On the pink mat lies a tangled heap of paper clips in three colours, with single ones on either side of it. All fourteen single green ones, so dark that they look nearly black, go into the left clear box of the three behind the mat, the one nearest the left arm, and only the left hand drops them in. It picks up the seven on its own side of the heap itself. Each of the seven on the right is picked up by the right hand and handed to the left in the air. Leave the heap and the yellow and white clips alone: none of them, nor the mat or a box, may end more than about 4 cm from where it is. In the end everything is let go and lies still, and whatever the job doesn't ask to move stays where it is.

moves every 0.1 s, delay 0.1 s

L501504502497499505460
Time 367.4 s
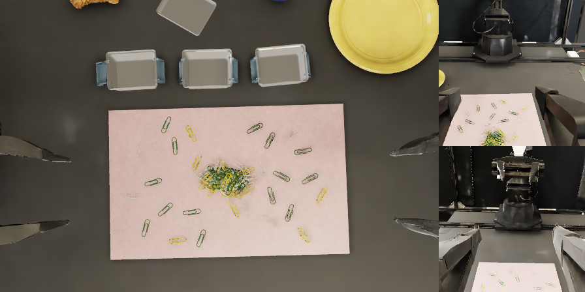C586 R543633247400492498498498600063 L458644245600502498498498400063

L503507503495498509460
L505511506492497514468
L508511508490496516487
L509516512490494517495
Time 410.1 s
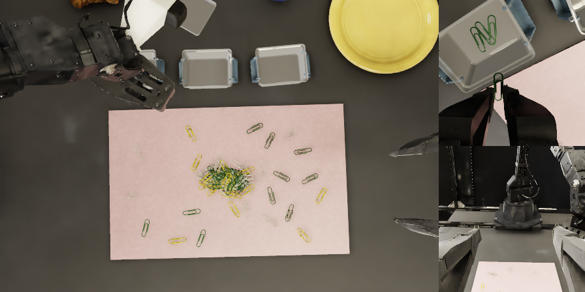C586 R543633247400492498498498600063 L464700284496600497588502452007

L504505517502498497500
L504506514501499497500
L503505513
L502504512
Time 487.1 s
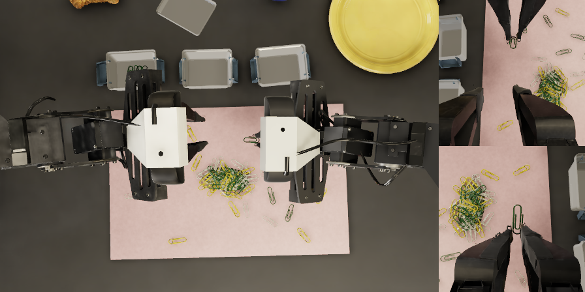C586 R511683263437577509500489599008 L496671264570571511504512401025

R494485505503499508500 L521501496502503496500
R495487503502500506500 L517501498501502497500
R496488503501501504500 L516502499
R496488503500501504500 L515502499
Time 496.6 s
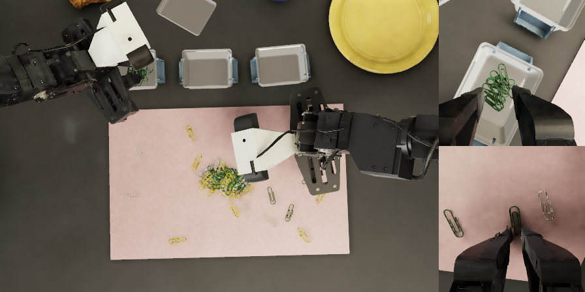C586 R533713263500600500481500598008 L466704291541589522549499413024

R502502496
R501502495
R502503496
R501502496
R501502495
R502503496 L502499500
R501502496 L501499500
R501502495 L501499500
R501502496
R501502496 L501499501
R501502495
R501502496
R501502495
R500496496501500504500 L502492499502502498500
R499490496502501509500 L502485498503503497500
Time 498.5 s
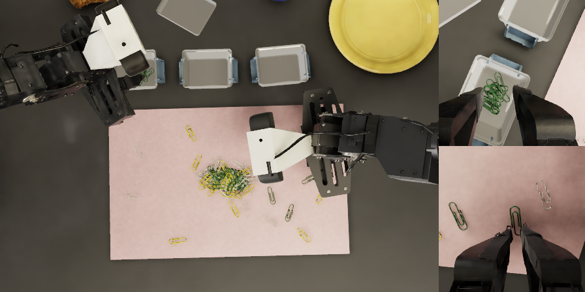C586 R533708263486599503484495599008 L469695289547585524543501410025

R466450500503503524500 L529457466507516493500
R463450500503502524500 L531458464507517493500
R461450500502502524500 L533461464506517493500
R458450500502502525500 L534462463506517492500
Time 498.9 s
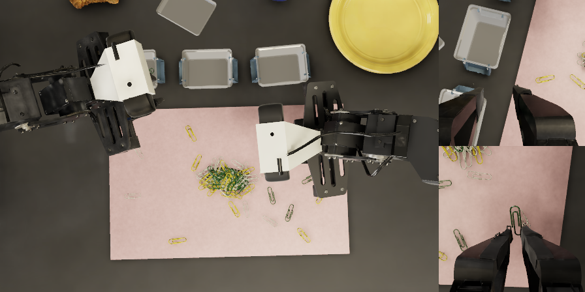C586 R524696264464593506490489599008 L479681278558579520525505403025

R462455500502502524500 L533469467505515493500
R468460499502502522500 L532474470505513493500
R473466498501501520500 L529480474504511494500
R479472498501501518500 L531493480504509495500
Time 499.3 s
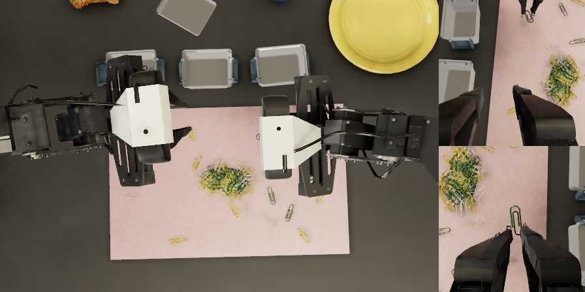C586 R515686265445583509496486599008 L490671268568572513509510401025

R484477497501501515500 L531502486503507496500
R487480497501500513500 L528507490502506497500
R490483495500499510500 L519505493502504498500
R492484496500499507500 L514507496
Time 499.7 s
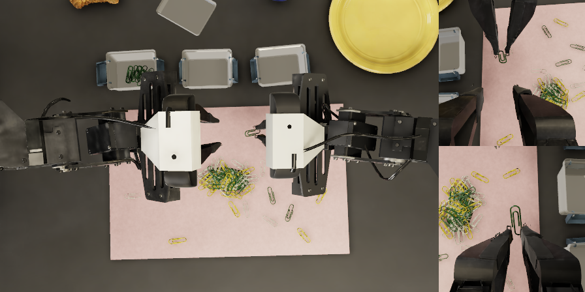C586 R511683265435575511499485599008 L500671263572569510502513401025

R494485497500499505500 L513508498
R494486496501499504500 L512508500
R494486497501500504500 L510507499
R494487497500500505500 L509505499
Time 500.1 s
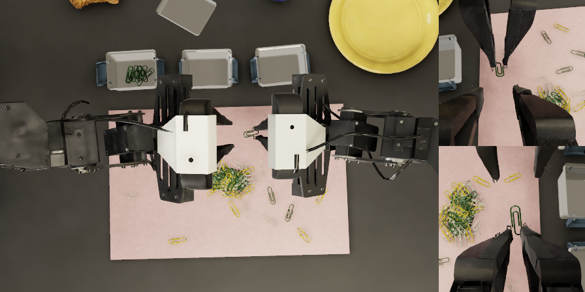C586 R511682265433574511499485599008 L504674263572569510501513401025

R494488496500499504500 L507502500
R496492498 L507503499
R497495499 L507504499
R497496500 L507505499
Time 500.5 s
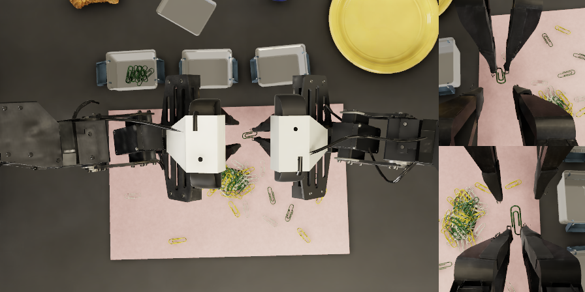C586 R510680264431572510499485599008 L506676263572569510501513401025

R497497500 L505503499
R498498500 L503501499
L502499499
L502499498
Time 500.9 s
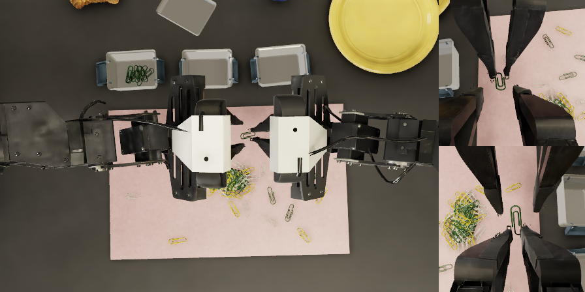C586 R510679264431571510499485599008 L507677263572569510501513401025

L502498499
L501499498
L501499498
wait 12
L500500500500500500481
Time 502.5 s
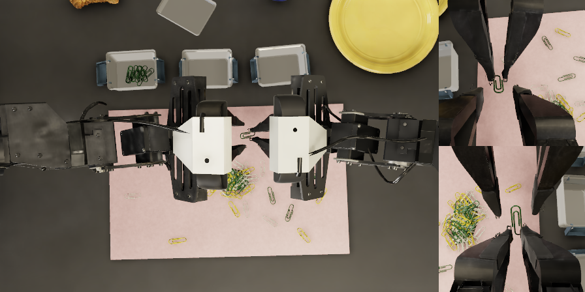C586 R510679264431571510499485599008 L507677263572568510501514401025

L500500500500500500481
L500500500500500500490
hold
hold
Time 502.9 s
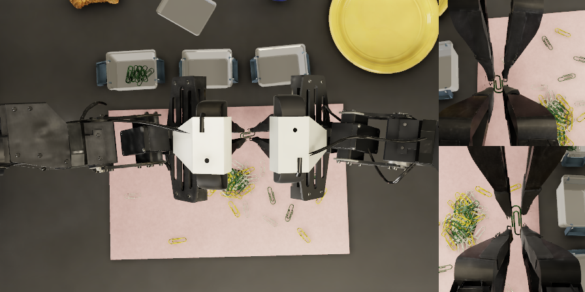C586 R510679264431571510499485599008 L507677263572568510501514401007

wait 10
R500500500500500500515
R500500500500500500515
R502498500500500500510 L497499500
R504497499 L494498500
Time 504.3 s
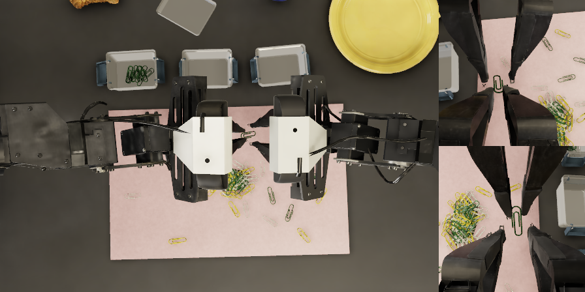C586 R510679264431571510499485599021 L507677263572568510501514401007

R507499495496503498500 L488496502499499501500
R510500492492506496500 L482495504499498502500
R511505488488509493500 L477497509499496503500
R510508484486510492500 L473499512498495504500
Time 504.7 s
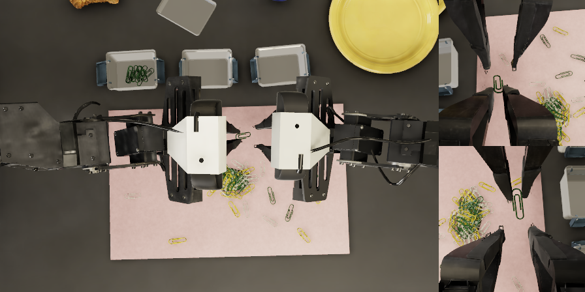C586 R512679263434574509504491599021 L505675263572569510501512401007

R508509483486511492500 L472503516498494504500
R507511483487512491500 L472505518498493504500
R505513484488513491500 L472507518498493504500
R505517485488513490500 L472508518498493504500
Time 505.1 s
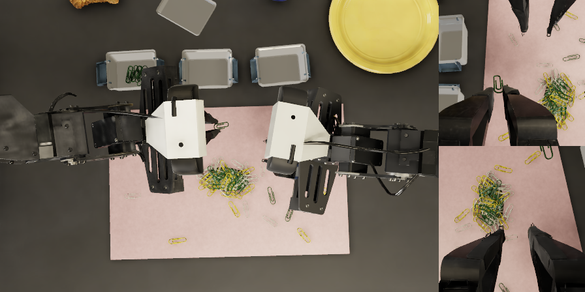C586 R515682258442581506519507598021 L498676267568572512507510401007

R505518485489512489500 L473509518498493504500
R505518486489513489500 L473511518497492505500
R504518485490514489500 L473512517497492505500
R504518486490514489500 L474513517497492504500
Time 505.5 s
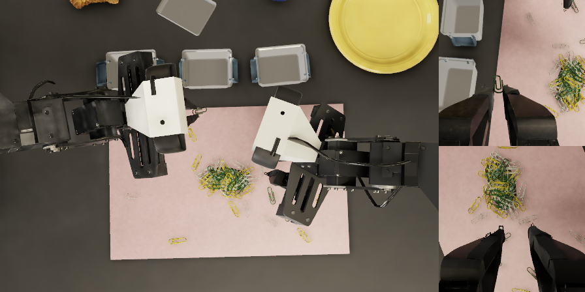C586 R516687253453588503537517591021 L490678272564575515514508401007

R504518486491514489500 L474514517497492504500
R505519486492514488500 L474515517497492504500
R505518486493515488500 L475514517497491504500
R504518486493515488500 L475516517497491504500
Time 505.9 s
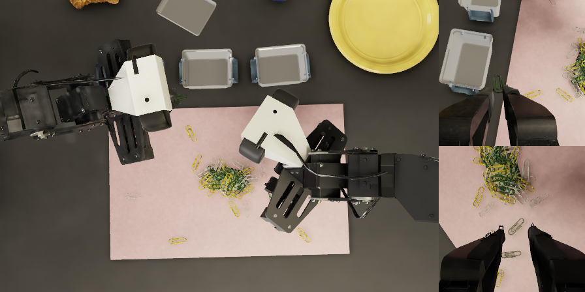C586 R518692249464593500556521580021 L484681277560578518522506403007

R504519488494515488500 L476516516497492504500
R504519488495515489500 L475517516497492505500
R504519488496516489500 L476518516497492504500
R505519488497516488500 L476519516497491504500
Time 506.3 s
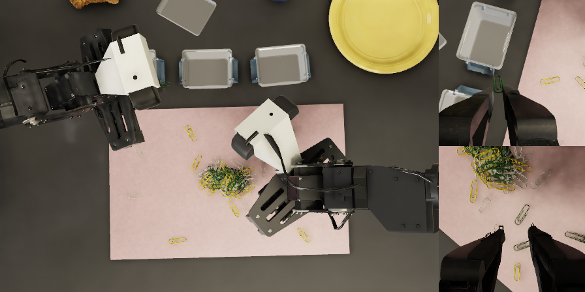C586 R519698245476597499574519565021 L477686282555581521531504405007

R504519489497516488500 L477519515497491504500
R504520490498516488500 L478522514497492504500
R504520492499517488500 L479525513497493505500
R504520493500517488500 L479527512496492505500
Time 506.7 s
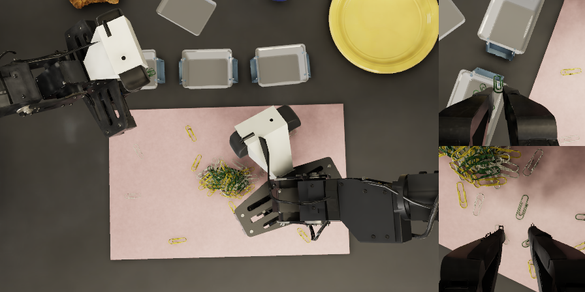C586 R519704241489599499588510546021 L472690287551583523539502408007

R503514496500511492500 L483521507497494504500
R503512498500508494500 L486519506497496504500
R502511499500508495500 L487520505498497504500
R503512499501508494500 L487521505498496504500
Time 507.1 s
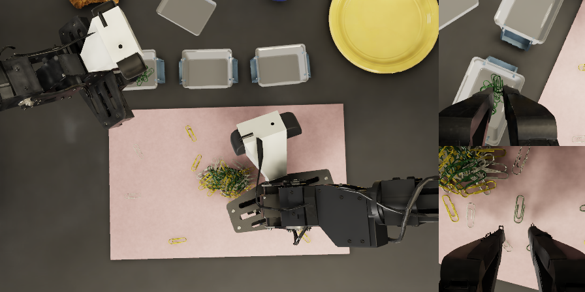C586 R520709240497600499595503532021 L469695290548585524544500410007

R503508500501505495500 L488517504498497503500
R503506500501502497500 L490514502498498503500
R502506500 L489515502498497504500
R503507499 L490516502497497504500
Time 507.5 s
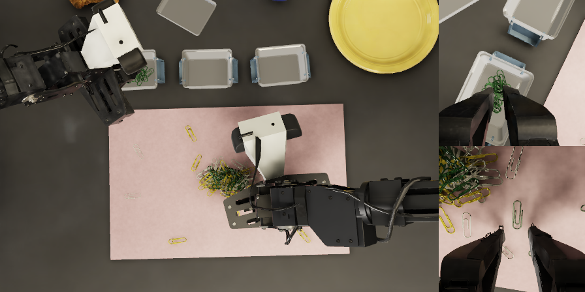C586 R520711240501600499596499526021 L468698291546586524547500412007

R503507499 L490515501498498504500
R503506500 L491514501498498504500
R505507500 L492513501497498504500
R504505499 L492511501498498503500
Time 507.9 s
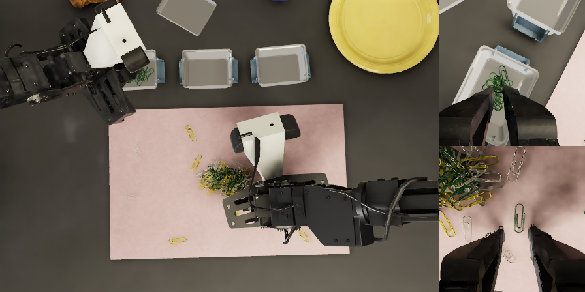C586 R519712240501600499596500526021 L467701291543587523549499413007

R505504500 L493506502
R505504500 L494505502
R505504500 L494505501
R505504499 L494505501
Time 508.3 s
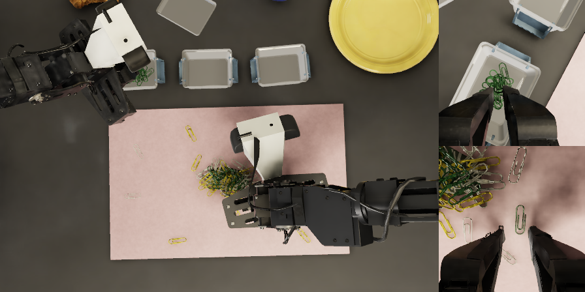C586 R519713240501600499596500526021 L466702291542588523549499413007

R505503499 L494504500
R504502500 L496503500
R504502500 L497503499
R504502500 L498502499
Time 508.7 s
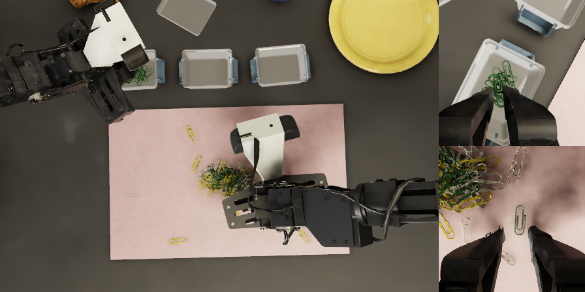C586 R519713240501600500596499527021 L465703291541588523550499413007

R504502499 L498502499
R503502500
R503502500
R503502500
R503501500
R503502500
R503502500
R503501500
R503501500
R503502500
R503501499
R503503499500500499486 L501499501500501500519
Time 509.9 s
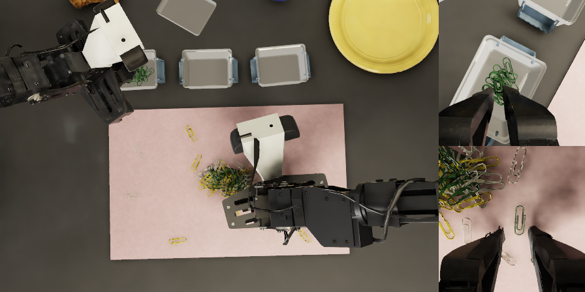C586 R519713240501600500596499527021 L465704291541588523550499413007

R503503500500500499486 L500500500500501500519
R503503500500500499492 L501499500500500500513
R503503500 L501499501
R503503500
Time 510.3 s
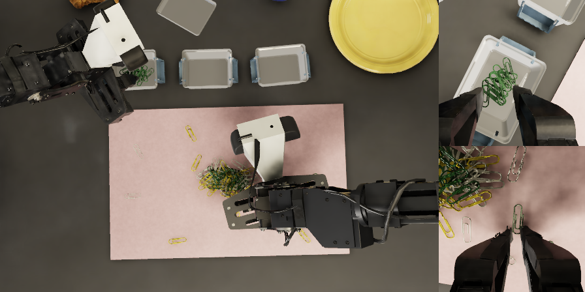C586 R519713240501600500596499527008 L465704291541588523550499413025

R502502500
R502502500
R502502501
R503503501
R502502500
R502502501
R503503501
R502502501
R502502500
R502502501
R502503500
R503500501500495501500 L500496500501501499500
R502497501500490504500 L501492499501502498500
R501492503500485507500 L502485497503503497500
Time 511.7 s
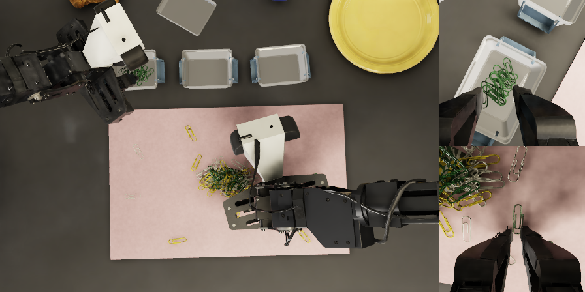C586 R520713240500600500596500529008 L465703291541588523550499413025

R500486504500482510500 L504478496504504496500
R497479506501481511500 L507474492504506496500
R492473508501482513500 L510472487504508497500
R490471512502483514500 L514471484504509496500
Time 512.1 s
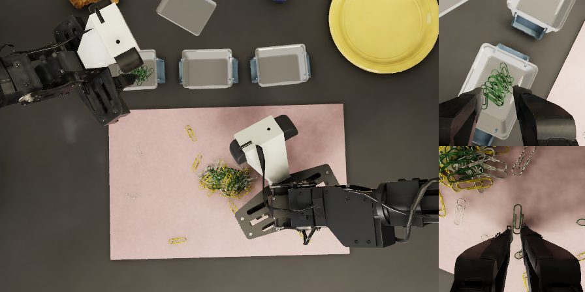C586 R521711240492600499586507550008 L466697290545586524546500411025

R489470514502484515500 L516471482504509496500
R489471516503484514500 L517473482503509496500
R489472516504484514500 L518472481504510495500
R489472516505485514500 L519473482504510495500
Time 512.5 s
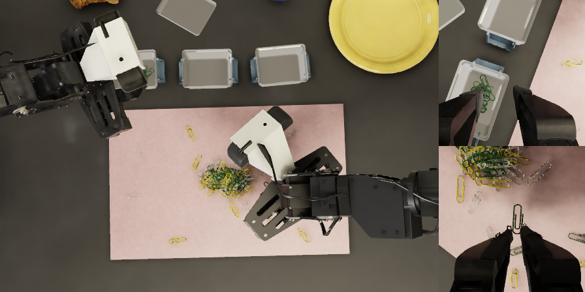C586 R519704244480598499571516568008 L471689285550584522537502407025

R489471516506485514500 L519474480504510495500
R488471517507485514500 L519476479504510495500
R489472518507485514500 L520476480504510496500
R488472519508486514500 L520476479503510495500
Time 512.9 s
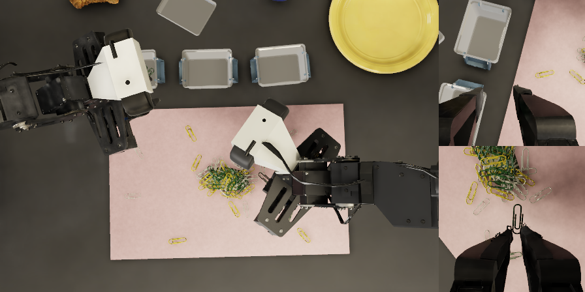C586 R517698248467594500554518582008 L477682279556580519527504404025

R489473518508487514500 L521476479504510495500
R489473518509487514500 L522477479503510495500
R488472519510487514500 L523478479503510495500
R489473519511487513500 L523481479503509495500
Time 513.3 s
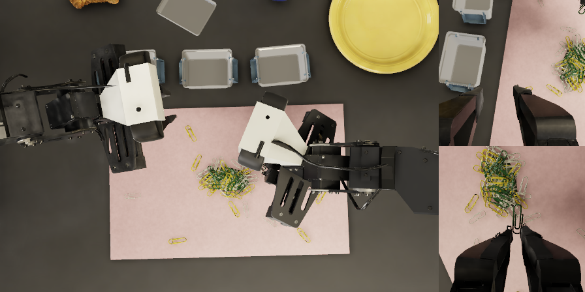C586 R515692253455589502535515592008 L484675272562577516516507402025

R489473520512488513500 L524484478503509495500
R489473520513488513500 L525487478503509495500
R489474520513488513500 L527488479503509495500
R491476518514488512500 L529495484503507495500
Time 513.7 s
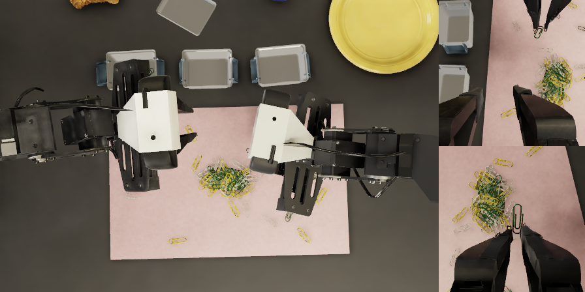C586 R512686258444583506517504598008 L492670266567573512507509401025

R492479516514488512500 L529502489503506495500
R493482511509492509500 L520503492503504497500
R494486509507495508500 L516505496502503497500
R495487508506496507500 L514507498502502497500
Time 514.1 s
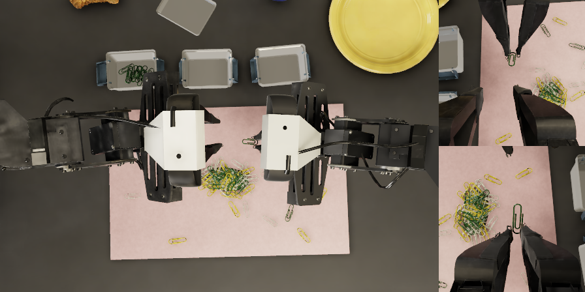C586 R511682262436577508503492600008 L500671263570570510502512401025

R495487508507496507500 L514508499501501497500
R496487507505497506500 L511504498
R496488506503499505500 L509503498
R496489505501500504500 L509503497
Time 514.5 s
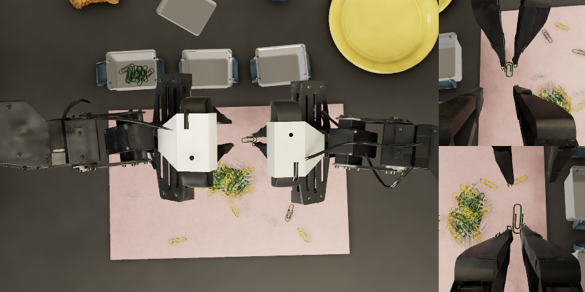C586 R511682263433574510498486599008 L503675263572569510502513401025

R497490505501501504500 L509503498
R496490506500501504500 L509502498
R497490505500501503500 L508501497
R497492504 L507502498
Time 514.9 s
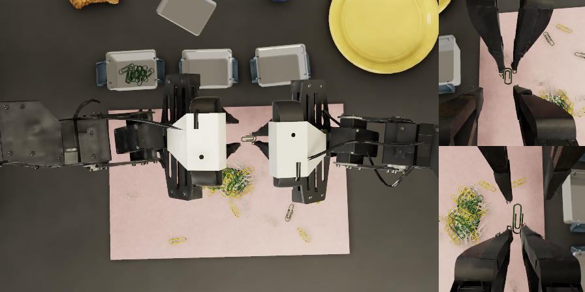C586 R510681263432573510498485599008 L506677264572569510502513401025

R497493503 L505499498
R497495501 L503498497
R497496501 L503496497
R497496500 L502496497
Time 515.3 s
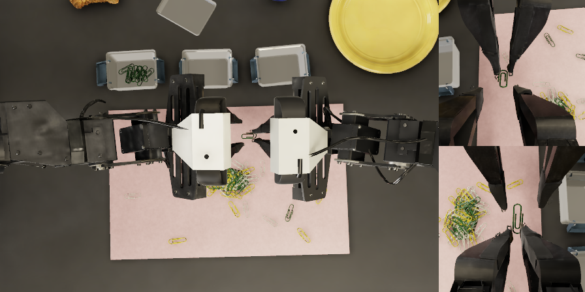C586 R510680264431572510499485599008 L507678264572569510502513401025

R499498500 L502497497
L502497496
L502497497
L501497499
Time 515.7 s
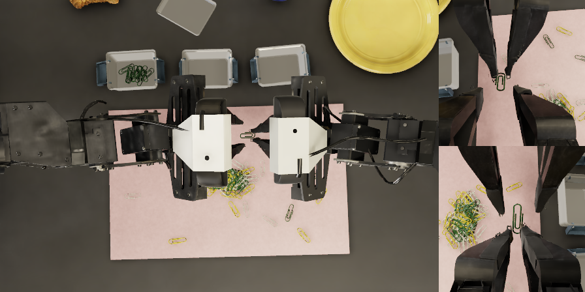C586 R510679264431572510499485599008 L507677263572569510501513401025

L501498499
hold
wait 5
L500500501501501500481
L500500501500500500481
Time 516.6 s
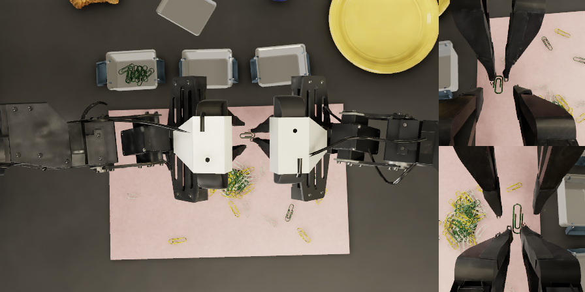C586 R510679264431572510499485599008 L507677263572568510501513401021

L499500501500500500490
hold
hold
hold
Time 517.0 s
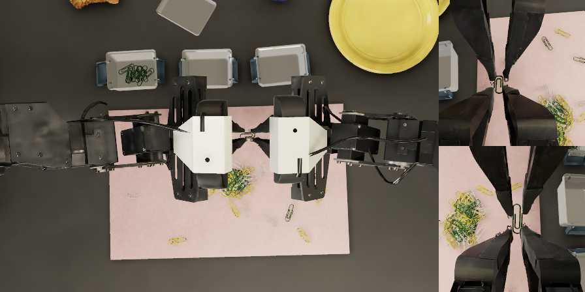C586 R510679264431572510499485599007 L507677263572568510501513401007

R500500500500500500512
R499499500500500501512
R504498499500500501508 L493497502
R509498497 L487494502
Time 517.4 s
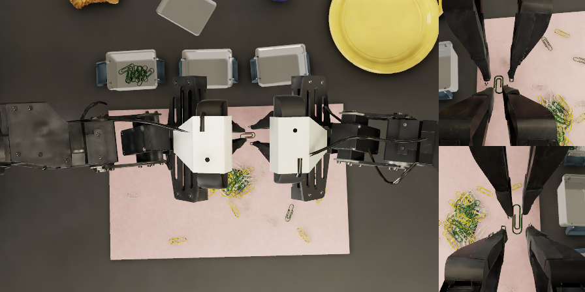C586 R510679264431571510499485599018 L507677263573568510501513401007

R518504493501497494500 L475496509499496502500
R526514489501495488500 L465501516497492505500
R521514490501496490500 L472504515498494504500
R520518488501494489500 L473508518498493505500
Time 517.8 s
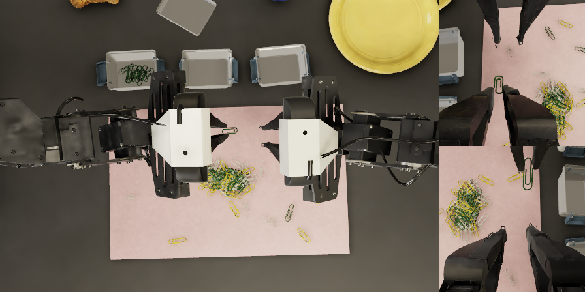C586 R514678263434574510497484599018 L500675265571569511504512401007

R522522486502492486500 L470513520497491506500
R524525485501492484500 L467514522496490506500
R524527485501492484500 L466517524496489506500
R524529485501492484500 L465520525495488506500
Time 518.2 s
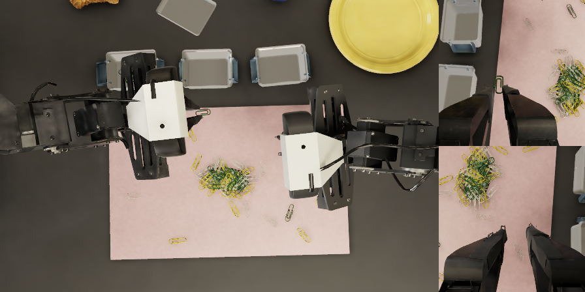C586 R520682260444582507488484598018 L491677272566573516513509401007

R524531486501492483500 L467521524496489506500
R524534485501491482500 L468524524495488506500
R524535486501491482500 L469526523495488507500
R523535486501491483500 L470526522495488506500
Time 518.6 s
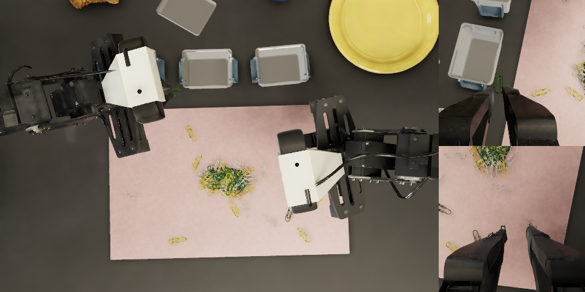C586 R526689257457590504478485596018 L481683280560578520525506403007

R522536487501490482500 L471529521495488506500
R521535488501490482500 L474531519495489506500
R519532490501491483500 L477532516495490506500
R513523492500494488500 L483525511496493505500
